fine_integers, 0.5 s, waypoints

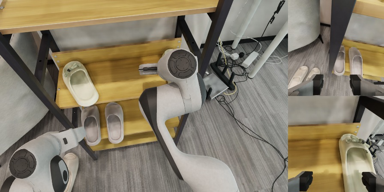R 464 -161 793, 64 -9 -77, -11 -99 2, 77. L 334 274 618, 59 -5 -81, 12 -98 14, 40. Camera -1 7 1328, 55 -10 -83, -17 -98 0
46401,-16090,79251,28977,-1552,10502,7683,33440,27390,61813,28864,2337,9372,4001

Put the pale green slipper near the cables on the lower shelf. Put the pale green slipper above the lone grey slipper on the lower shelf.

45884,-15980,79572,28908,-1600,10541,7787,36975,19179,73987,29377,3891,10176,3982
